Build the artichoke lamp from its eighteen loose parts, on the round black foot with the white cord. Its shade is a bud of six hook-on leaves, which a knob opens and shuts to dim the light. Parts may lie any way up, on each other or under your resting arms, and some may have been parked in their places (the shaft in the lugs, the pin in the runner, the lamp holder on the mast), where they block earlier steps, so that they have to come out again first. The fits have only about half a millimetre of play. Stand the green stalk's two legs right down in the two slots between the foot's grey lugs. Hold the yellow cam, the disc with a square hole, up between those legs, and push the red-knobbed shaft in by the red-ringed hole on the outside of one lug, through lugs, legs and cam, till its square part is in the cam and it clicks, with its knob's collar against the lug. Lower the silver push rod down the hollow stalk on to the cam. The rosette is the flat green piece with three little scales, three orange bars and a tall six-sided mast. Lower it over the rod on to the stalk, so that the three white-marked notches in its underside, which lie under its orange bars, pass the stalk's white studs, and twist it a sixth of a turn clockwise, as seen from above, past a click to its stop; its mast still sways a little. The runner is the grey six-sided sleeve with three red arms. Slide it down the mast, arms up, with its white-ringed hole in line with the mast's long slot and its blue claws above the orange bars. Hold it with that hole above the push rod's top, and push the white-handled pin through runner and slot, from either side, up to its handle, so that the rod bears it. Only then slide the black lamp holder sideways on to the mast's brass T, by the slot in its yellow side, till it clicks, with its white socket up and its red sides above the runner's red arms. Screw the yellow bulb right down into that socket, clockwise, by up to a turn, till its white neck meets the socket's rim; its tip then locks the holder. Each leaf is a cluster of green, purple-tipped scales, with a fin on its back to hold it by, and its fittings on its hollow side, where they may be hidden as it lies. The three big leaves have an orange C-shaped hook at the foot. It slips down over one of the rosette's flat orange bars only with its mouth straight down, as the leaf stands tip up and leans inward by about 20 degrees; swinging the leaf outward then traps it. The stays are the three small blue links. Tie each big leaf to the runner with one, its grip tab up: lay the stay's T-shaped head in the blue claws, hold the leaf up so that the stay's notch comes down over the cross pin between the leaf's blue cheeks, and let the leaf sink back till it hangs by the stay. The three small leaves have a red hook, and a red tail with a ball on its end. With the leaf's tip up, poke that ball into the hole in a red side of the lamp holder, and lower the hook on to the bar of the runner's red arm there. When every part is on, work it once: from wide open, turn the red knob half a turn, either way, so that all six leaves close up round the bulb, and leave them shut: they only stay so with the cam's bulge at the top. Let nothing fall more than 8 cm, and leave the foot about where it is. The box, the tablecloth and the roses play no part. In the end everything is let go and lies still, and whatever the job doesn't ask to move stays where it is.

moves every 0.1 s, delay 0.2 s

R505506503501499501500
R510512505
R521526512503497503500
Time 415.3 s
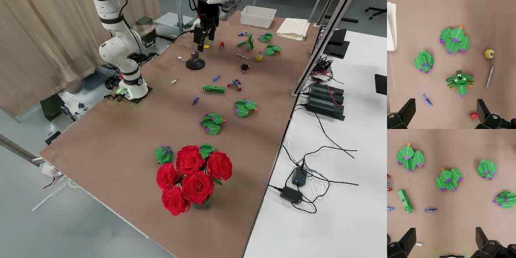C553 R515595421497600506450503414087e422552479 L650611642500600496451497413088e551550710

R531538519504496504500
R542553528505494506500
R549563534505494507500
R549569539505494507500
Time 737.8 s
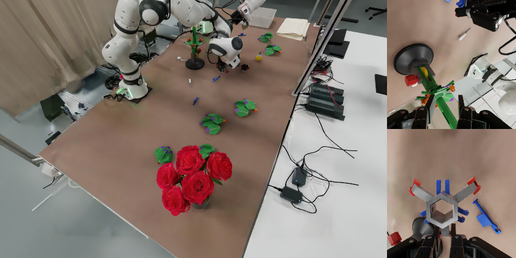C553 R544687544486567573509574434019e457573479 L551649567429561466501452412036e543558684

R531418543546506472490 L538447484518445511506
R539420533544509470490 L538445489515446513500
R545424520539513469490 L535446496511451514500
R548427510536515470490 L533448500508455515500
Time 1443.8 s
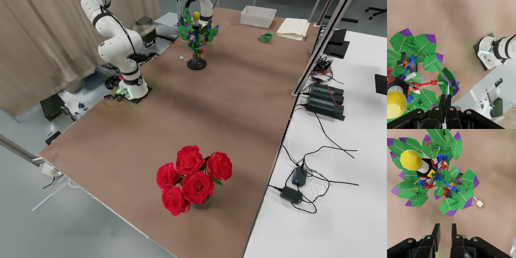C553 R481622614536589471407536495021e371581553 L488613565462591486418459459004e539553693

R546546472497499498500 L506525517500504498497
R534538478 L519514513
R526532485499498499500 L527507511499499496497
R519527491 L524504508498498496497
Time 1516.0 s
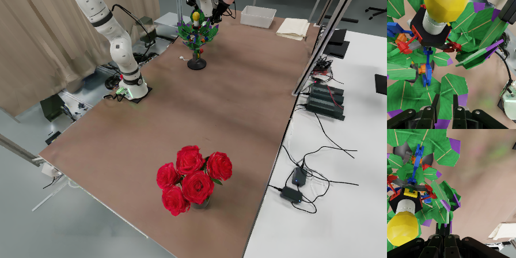C553 R509621595554584508520478596004e392549504 L534642591457584533483457589021e559561685

hold
hold
hold
hold
hold
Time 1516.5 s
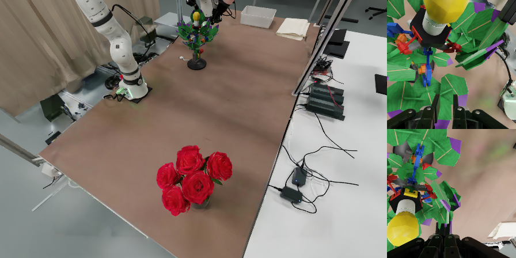C553 R509621595554584508520478596004e391549504 L534642591457584533483457589021e559561685

hold
R503500500500499503496
R504501501499497507496
R505502502498495511496
R506502503498494515496
R506504508496495514496
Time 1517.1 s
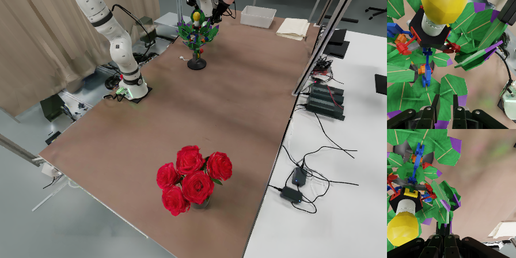C553 R510621594554584507519479596004e392549505 L534642591457584533483457589021e559561685

R506506511494496512496
R504507513492496510496
R502508513491496508496
R502507511492496506496
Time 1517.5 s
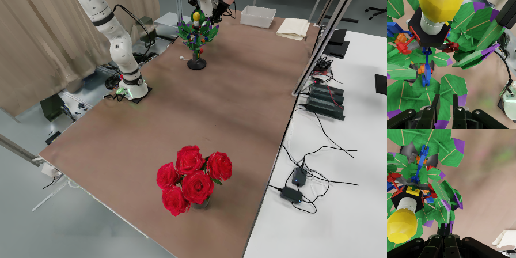C553 R511621595547588505520484597004e397549505 L534642591457584533483457589021e559561685

R501506509494497506496
R502505505496498505496
R501505504497499505496
R501504504497499504496
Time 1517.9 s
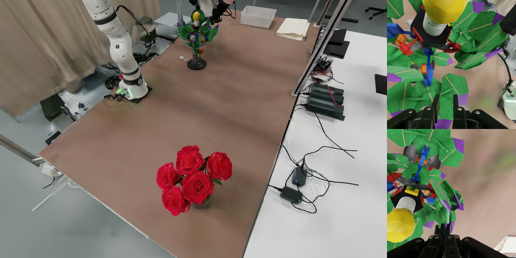C553 R511622597545589503518488598004e401549506 L534642591457584533483457589021e559561685

R500504504497499504496
R501504504497499504496
R501504504497498504496
R501504504497498504496
R501504504497498504496
R501504504497498504496
R501504504497499504496
R500504503497499504496
R500504503498499503496
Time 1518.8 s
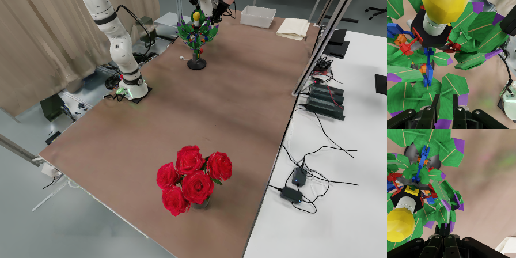C553 R512622597544590502518489598004e402549507 L534642591457584533483457589021e559561685

R499504502498499503496
R499504502
R499503502
R499503501
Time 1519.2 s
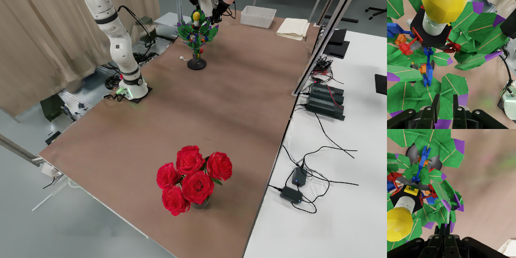C553 R512622597543590501518491598004e403549507 L534642591457584533483457589021e559561685

R499503501
R499503501
R499503501
R499503501
R499503501
R499503501
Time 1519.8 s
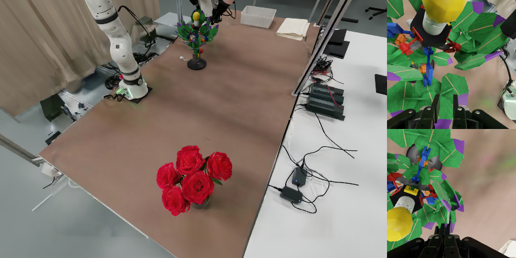C553 R512622598542591500518491598004e404549507 L534642591457584533483457589021e559561685

R499503501
R499503500
R499502500
R500502499
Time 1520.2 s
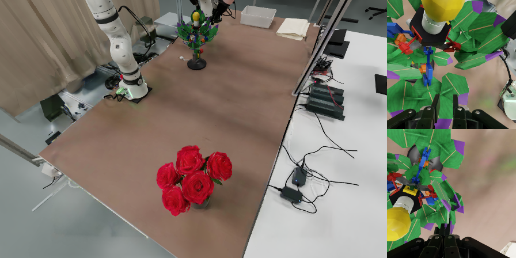C553 R512622598542591500517492598004e405549507 L534642591457584533483457589021e559561685

R500502499
R500502499
R500502499
R500502499
R500502499
R500502499
R500502499
R500502499
R500502499
R500502500
R499502500
R499502500
R499502500
R499502500
R499502500
R499502500
R499502500
R499502500
R499502500
R499502500
R497500497504497498496
R495497495508494497496
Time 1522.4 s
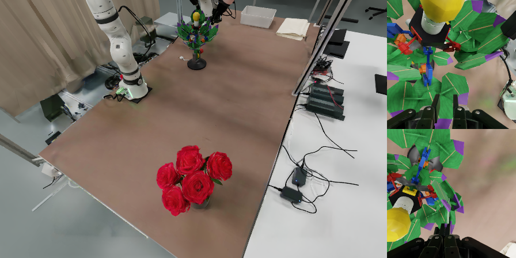C553 R512622598542591500517492598004e404549507 L534642591457584533483457589021e559561685

R494496493507495497496
R492495490505497498496
R490496491
R491496493
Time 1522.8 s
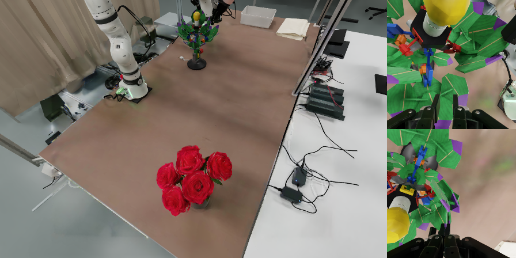C553 R513623598543590507513486598004e403549506 L534642591457584533483457589021e559561685

R492496494
R493497494
R493497494
R493497495
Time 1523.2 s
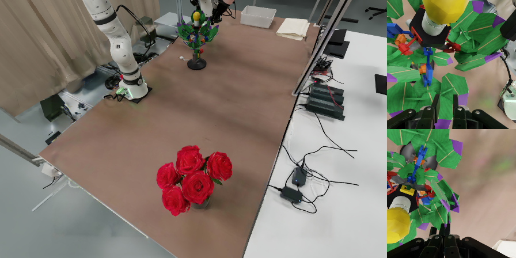C553 R512622598543590508512485598004e401549506 L534642591457584533483457589021e559561685

R493496495
R493496494
R493496494
R493497495
R493497495
R493496495
R493496495
R493496495
R493496495
R493496495
R494495495
R495495496
R497495498
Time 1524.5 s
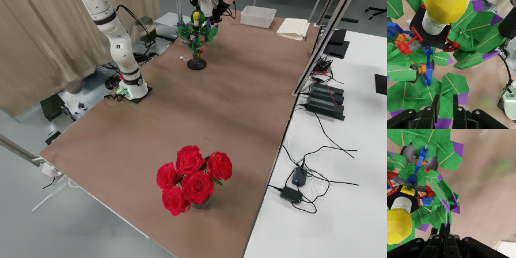C553 R511623597543590509512485598004e400549505 L534642591457584533483457589021e559561685

R498496499
R499496499
R499496499
R499496499
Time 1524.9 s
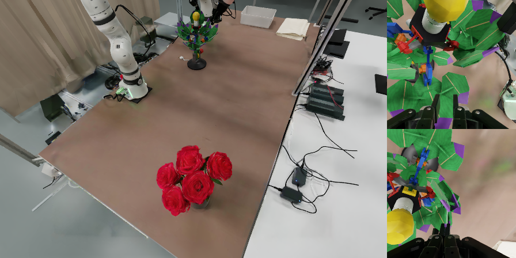C553 R510622597543590509512485598004e398548505 L534642591457584533483457589021e559561685

R499496499
R500496499
R500496499
R500496500
R500496500
R500497500
R500497500
R500497500
R501497500
R501497500
R501497500
R501497500
R501497500
R501497500
R501497500
R501497500
R501497500
R501497500
R501497500
R501497500
R501498500
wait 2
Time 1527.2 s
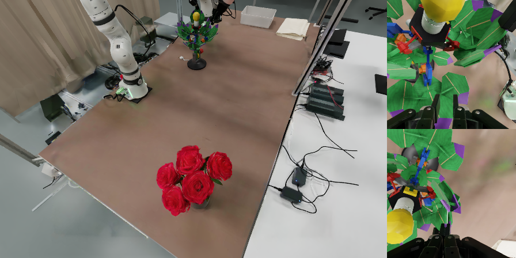C553 R510622596544590509512484598004e398548505 L534642591457584533483457589021e559561685

hold
R500499499503499500496
R499498498507498499496
R499498498507498499496
R499499498505499498496
R497500500502500498496
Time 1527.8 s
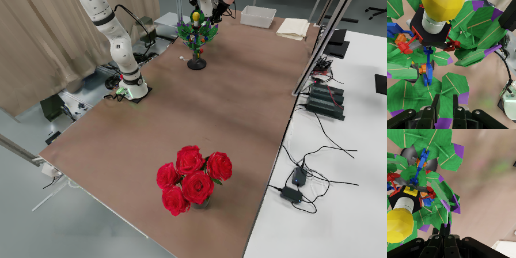C553 R511621595543589513511480597004e396548504 L534642591457584533483457589021e559561685

R497500503
R498500504
R499500505
R499500505
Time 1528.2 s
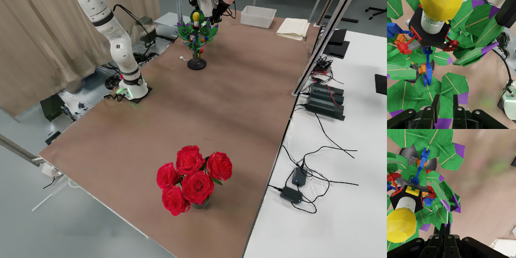C553 R510621595543589514511480597004e395548504 L534642591457584533483457589021e559561685

R499500505
R499500505
R499500505
R499500504
R500500503
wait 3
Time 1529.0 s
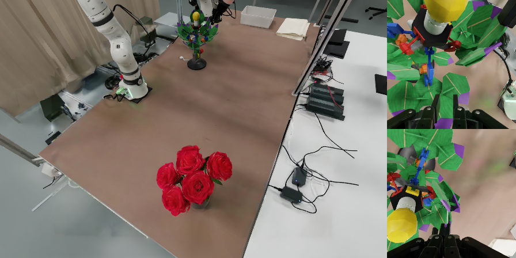C553 R510621596544589514510479597004e395548504 L534642591457584533483457589021e559561685

hold
hold
hold
hold
hold
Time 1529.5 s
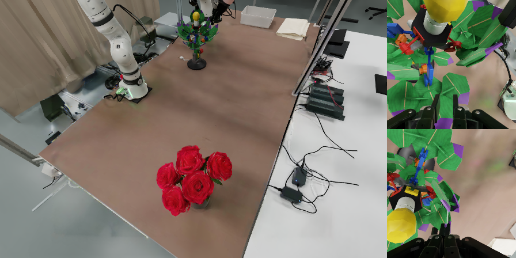C553 R510621596544589515510479597004e395548504 L534642591457584533483457589021e559561685

hold
hold
R500501501
R500501502
R500501502
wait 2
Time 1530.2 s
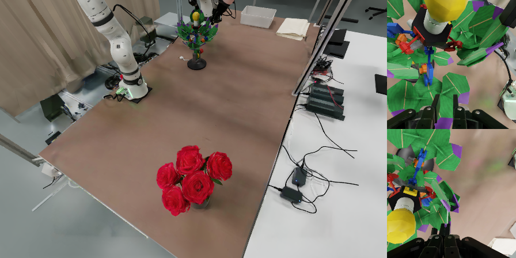C553 R510621596544589515511478597004e395548504 L534642591457584533483457589021e559561685

hold
hold
hold
hold
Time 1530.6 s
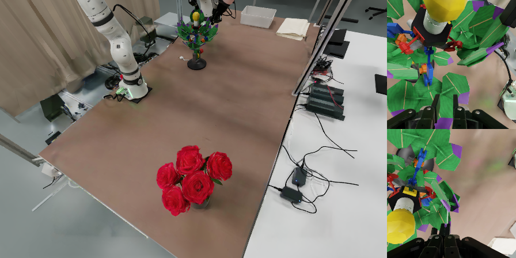C553 R510621596544588515511479597004e395548504 L534642591457584533483457589021e559561685

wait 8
R501502502497502500496
R501503504495502501496
R501504506493502502496
R503503508492501503496
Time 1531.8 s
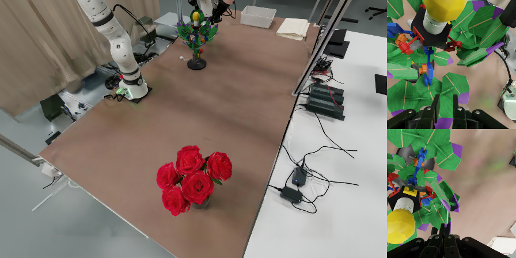C553 R509622596546588511512482598004e396548504 L534642591457584533483457589021e559561685

R505503508491501503496
R505504508491501504496
R505503507493501504496
R504502505496500503496
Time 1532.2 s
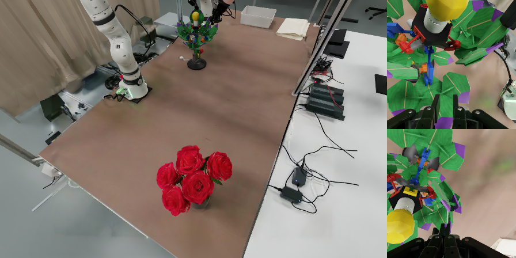C553 R509623598545589503512490599004e399549506 L534642591457584533483457589021e559561685

R504501503498500503496
R503500501
hold
hold
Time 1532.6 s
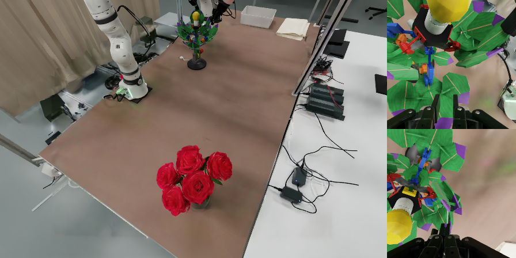C553 R510623599544590502513492599004e402549507 L534642591457584533483457589021e559561685

hold
hold
hold
hold
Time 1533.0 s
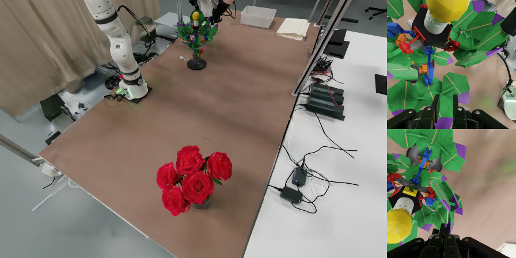C553 R510623599543590501513493599004e403549507 L534642591457584533483457589021e559561685

hold
hold
hold
hold
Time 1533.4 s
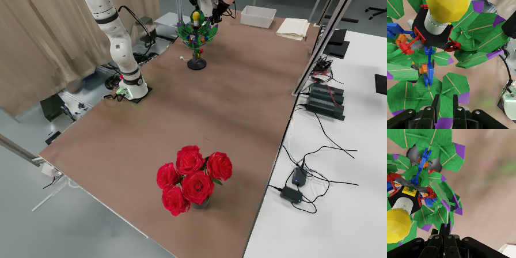C553 R511623599543591501514493599004e404549507 L534642591457584533483457589021e559561685

R500501501497501500496
R500503502494502501496
R501504504493502502496
R502504506493503502496
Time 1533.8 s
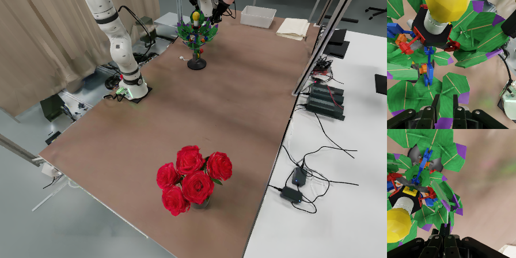C553 R510623599542590497513497599004e406549508 L534642591457584533483457589021e559561685

R503505506494503502496
R503505506494502502496
R502504505496502501496
R501502504
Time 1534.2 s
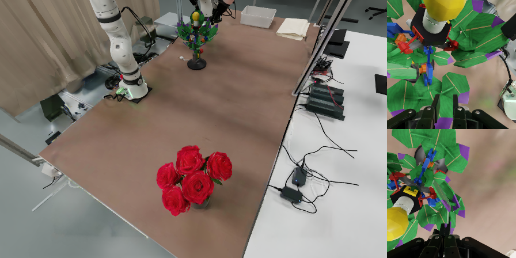C553 R511625600541591491513504599004e411550510 L534642591457584533483457589021e559561685

R499501503
R498501502
R497500502
R497501502
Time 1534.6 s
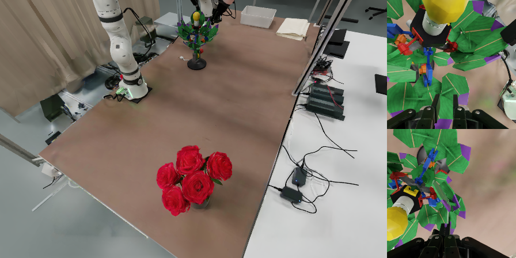C553 R511625601540591490513506599004e414551511 L534642591457584533483457589021e559561685

R497501502
R497501502
R497501502
R497501502
R497501502
R499501502
R500501500
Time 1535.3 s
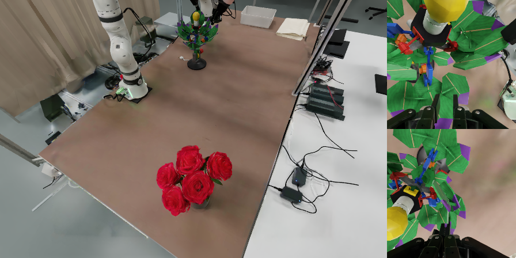C553 R511625601540591489514506599004e414551511 L534642591457584533483457589021e559561685

hold
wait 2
R500502501498500500496
R500503502496500500496
R500504504493500501496
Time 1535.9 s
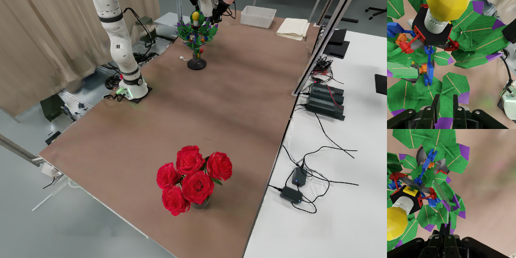C553 R511625601541591488515506599004e414551511 L534642591457584533483457589021e559561685

R500505506492500502496
R501505505494500502496
R501503504497500502496
R501502502
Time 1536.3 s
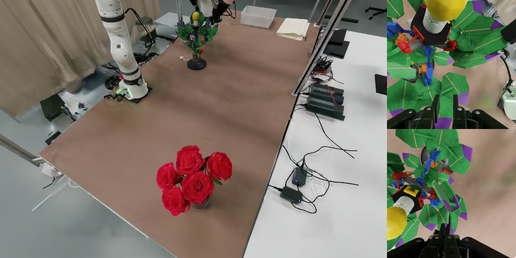C553 R510626602541590482515513598004e417552513 L534642591457584533483457589021e559561685

hold
hold
hold
hold
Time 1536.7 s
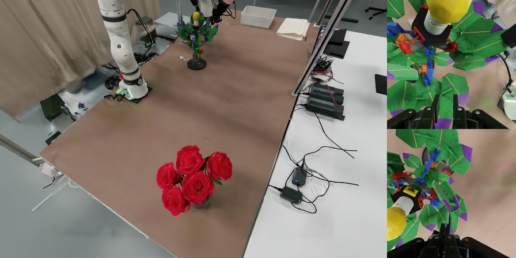C553 R511626602540590481515514598004e420553514 L534642591457584533483457589021e559561685

hold
hold
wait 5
R500500500500500500516
R500500500500500500516
